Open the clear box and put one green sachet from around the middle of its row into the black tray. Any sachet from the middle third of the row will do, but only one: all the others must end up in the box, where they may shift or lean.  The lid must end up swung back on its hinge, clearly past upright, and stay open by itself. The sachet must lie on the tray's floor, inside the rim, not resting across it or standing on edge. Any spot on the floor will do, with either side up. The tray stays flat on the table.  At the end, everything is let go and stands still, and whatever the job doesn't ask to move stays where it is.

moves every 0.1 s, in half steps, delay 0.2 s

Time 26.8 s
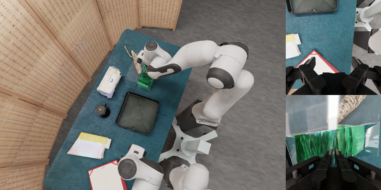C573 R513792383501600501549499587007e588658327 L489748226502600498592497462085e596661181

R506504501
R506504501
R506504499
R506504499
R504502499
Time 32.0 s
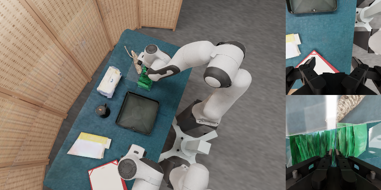C573 R513797383501600503550497586007e585660329 L489748226502600498592497462085e596661181

R504498509
R504492509
R504488507
R503484503
R502484500498498498507
R500484498498498498507
R502484498
R502484498
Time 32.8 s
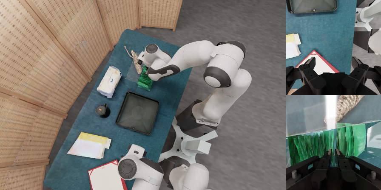C573 R513797384501600503551497586012e586660329 L489748226502600498592497462085e596661181

R502484498
R502484498
R502484498
R501484496
R501486496
R501488496
R502492498
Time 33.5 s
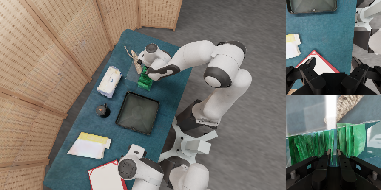C573 R513796384501600503551497586014e586660329 L489748226502600498592497462085e596661181

hold
hold
hold
R500504498
R497504497
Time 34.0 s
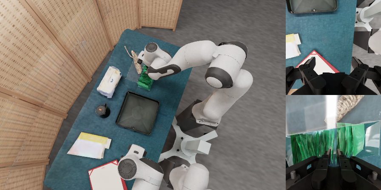C573 R514794384502600503550497587014e587659328 L489748226502600498592497462085e596661181

R497504497
R500504498
hold
hold
hold
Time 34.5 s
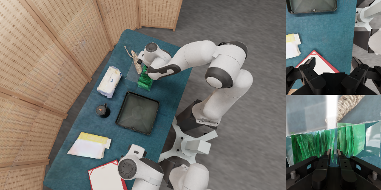C573 R513794384501600502550497587014e587659328 L489748226502600498592497462085e596661181

hold
hold
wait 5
R497500495502500500485
R493502487502500500485
R492506483502500500490
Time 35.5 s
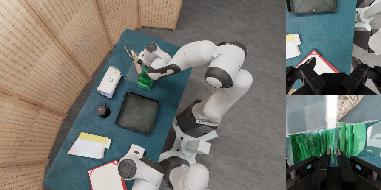C573 R514795383502600502550498587012e587659328 L489748226502600498592497462085e596661181

R490508482
R491514486
R492518490
R492516493
R491514496
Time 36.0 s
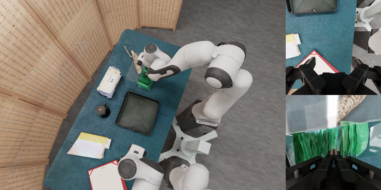C573 R513796381502600501549498587001e586659328 L489748226502600498592497462085e596661181

R491508496
R490506494
R487506488
R486506481
R482504475
R481504469
R483504471
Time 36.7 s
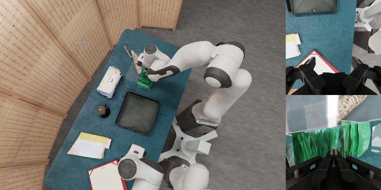C573 R513797381502600501549498587001e585660329 L489748226502600498592497462085e596661181

R486504474
R491504479
R495504485
R497496488
R498488492
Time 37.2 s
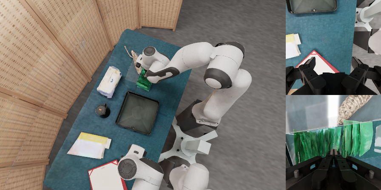C573 R511797378502600501549498587001e585660328 L489748226502600498592497462085e596661181

R502484502
R504482507
R506482511
R509484514
R510488518
R511490520
R511490520
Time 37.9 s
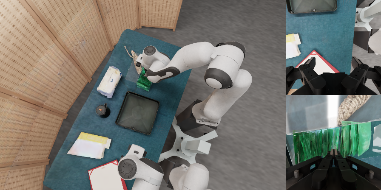C573 R511796379502600502550498587001e586659328 L489748226502600498592497462085e596661181

R508492519
R505496515
R503494512
R500494508
R499494506
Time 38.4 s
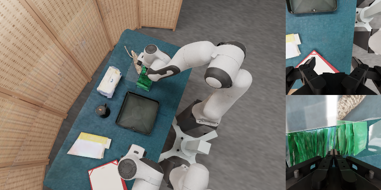C573 R513796382502600502551498586001e586659328 L489748226502600498592497462085e596661181

R499494506
R499494506
R499494506
R497496507
R499496504
R498496502
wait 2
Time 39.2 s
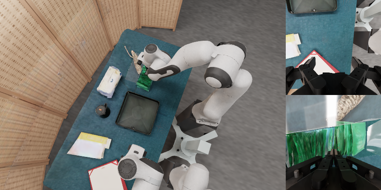C573 R513796382502600502550497586001e586659328 L489748226502600498592497462085e596661181

hold
hold
hold
hold
hold
hold
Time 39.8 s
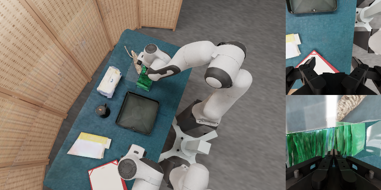C573 R513795383502600503550497587001e586659328 L489748226502600498592497462085e596661181

R496494499495506503499
R489486496489510506499
R486484491476510513499
R487484486467506519499
R491490486460500523499
R495494487458498525499
R493500487462496525499
R489506488466496522499
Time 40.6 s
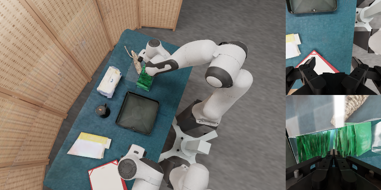C573 R511793381493599489554513583001e587659329 L489748226502600498592497462085e596661181

R485512489477496515499
R483520489484496510499
R481518490489498506499
R482516492491498506499
R482510494493498506499
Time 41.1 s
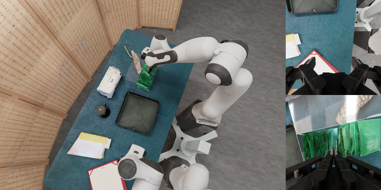C573 R512794380485596475552529580001e588659331 L489748226502600498592497462085e596661181

R485506497493498506499
R485506499495498505499
R487506499495498505499
R489506498495498505499
R494506499
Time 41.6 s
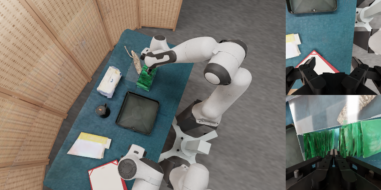C573 R511795379484595474551531580001e587660332 L489748226502600498592497462085e596661181

R496504501
hold
hold
hold
hold
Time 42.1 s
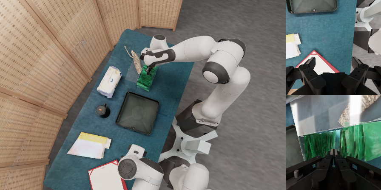C573 R510796379482594472550533580001e586661333 L489748226502600498592497462085e596661181

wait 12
R502502498
R502508498
R502512498
R502516498
R502516500
R502518500
R500516502
R500516502
R498516502
R498516502
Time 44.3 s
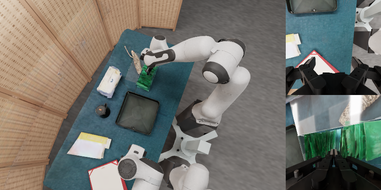C573 R510796379482594471550534580001e586661334 L489748226502600498592497462085e596661181

R498514502
R497510505
R497506505
R497504503
R497506503
R498504500
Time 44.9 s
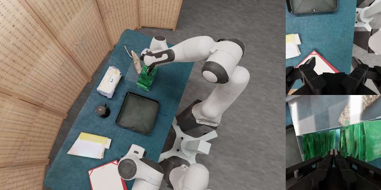C573 R511797379482594471550534580001e585661334 L489748226502600498592497462085e596661181

R498504500
R498504498
R500504502
R501506504
R502506508
R504508511
R505508513
R505510515
R505508515
R505508513
R504504511
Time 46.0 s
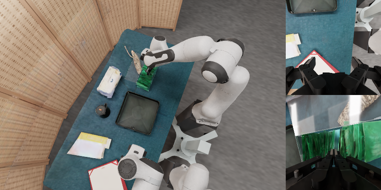C573 R510798380482594472550533580001e585661334 L489748226502600498592497462085e596661181

R504500511
R504500509
R504500509
R504500509498500498519
R504500509498500498519
R504500509498500498516
R506502509498500498506
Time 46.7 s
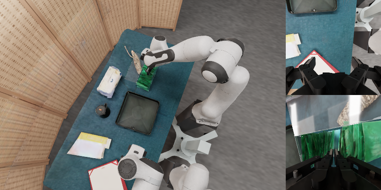C573 R510798380482594473550533580010e585661334 L489748226502600498592497462085e596661181

R508504507
R508502507
R508502507
R508502507
R508502507
R507502505
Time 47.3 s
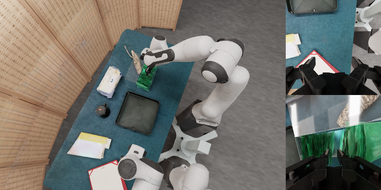C573 R510797381482594473550533580020e585661334 L489748226502600498592497462085e596661181

R507502505
R507502505
R507502505
R507502505
R507502505
R507502505
R507502505
R507502505
R507502505
R507498503
R504494501
R503492497498500498490
R503490495498500498490
R502490491498500498483
R499490488498500498490
R499494488498500498493
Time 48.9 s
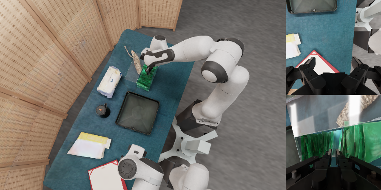C573 R510798381482594473550533580008e585662335 L489748226502600498592497462085e596661181

R499498488
R497498488
R497500488
R497500488
R498500490
R500500492
R501502496
R502502500
R503504503
R503504503
R503502503
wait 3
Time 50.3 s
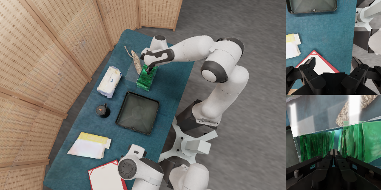C573 R511798381482594473550533580001e585662335 L489748226502600498592497462085e596661181

hold
R502498500
R502492500
R502490500
R502488500
R502488498
R501488496
R499486494498498498514
R498486492498498498510
R498486492498498498507
R498486492
R499486494
R499486494
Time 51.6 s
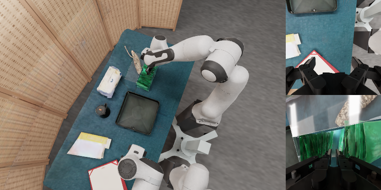C573 R511798381482594472550533580011e585662335 L489748226502600498592497462085e596661181

R499486494
R499486496
R500488498
R502490498
R503492497
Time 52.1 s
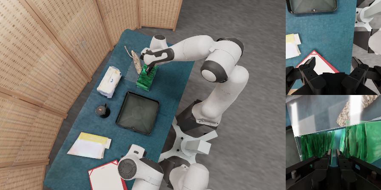C573 R510798381482594471550534580011e585662335 L489748226502600498592497462085e596661181

R503496497
R503498497
R503502497
R503502497
R503502497
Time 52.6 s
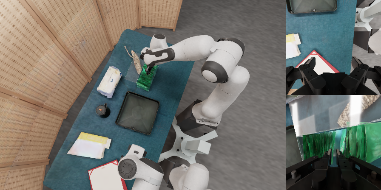C573 R510796381482594471549534580011e585661335 L489748226502600498592497462085e596661181

R503502497
hold
hold
hold
hold
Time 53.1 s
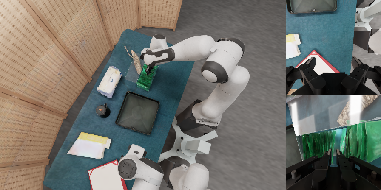C573 R511797380483594471550534580011e585661334 L489748226502600498592497462085e596661181

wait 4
R498504500
R498508498
R498510498
R496512499
R496512501
R494512501
R495512503
R493510504
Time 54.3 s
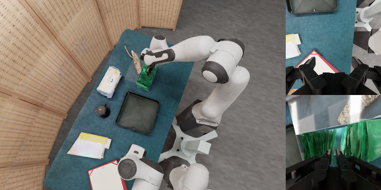C573 R511797379483594471550534580011e585661334 L489748226502600498592497462085e596661181

R493510504
R493510504
R493510504
R493510504
R495508503
R495506503
R495502503
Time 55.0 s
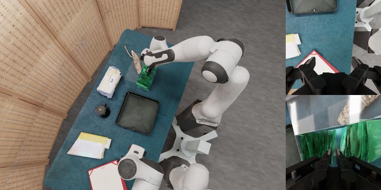C573 R511798379483594472550533580011e585661334 L489748226502600498592497462085e596661181

R495502503
R497502503
R497502503
R496502501
hold
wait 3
